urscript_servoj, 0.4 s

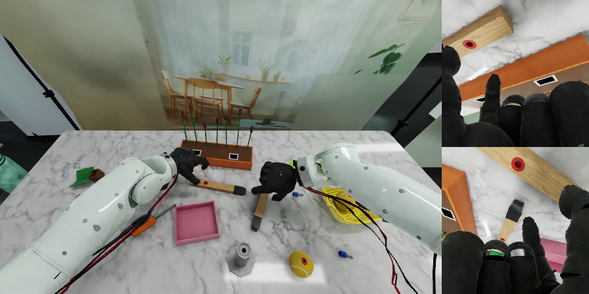R joints -48 -48 30 -67 -93 -50 -27, 465 -158 65, -16 8 -98, -38 -92 -1, 43, tips -5 -116 202, -3 -170 193, -10 -130 105, 7 -131 92, 23 -123 99. L joints 64 -68 -52 -72 65 -11 -20, 537 72 63, -7 -33 -94, 98 -21 0, 48, tips -37 115 208, -39 179 193, -21 130 100, -12 126 85, 11 123 92. Camera 170 -11 611, 68 0 -74, 0 -100 0
servoj([-0.8392, -0.8399, 0.5220, -1.1690, -1.6175, -0.8670, -0.4724]) # right
rq_move(136) # right
set_thumb([-0.005, -0.116, 0.202]) # right
set_index([-0.003, -0.170, 0.193]) # right
set_middle([-0.010, -0.130, 0.105]) # right
set_ring([0.007, -0.131, 0.092]) # right
set_little([0.023, -0.123, 0.099]) # right
servoj([1.1092, -1.1872, -0.9109, -1.2639, 1.1419, -0.1899, -0.3429]) # left
rq_move(125) # left
set_thumb([-0.037, 0.115, 0.208]) # left
set_index([-0.039, 0.179, 0.193]) # left
set_middle([-0.021, 0.130, 0.100]) # left
set_ring([-0.012, 0.126, 0.085]) # left
set_little([0.011, 0.123, 0.092]) # left

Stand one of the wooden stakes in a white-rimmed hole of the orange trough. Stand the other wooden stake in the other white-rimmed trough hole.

servoj([-0.8460, -0.8813, 0.4824, -1.0784, -1.6816, -0.8118, -0.5510]) # right
rq_move(126) # right
servoj([1.1033, -1.2279, -0.8846, -1.1570, 1.1759, -0.1915, -0.2569]) # left
rq_move(127) # left
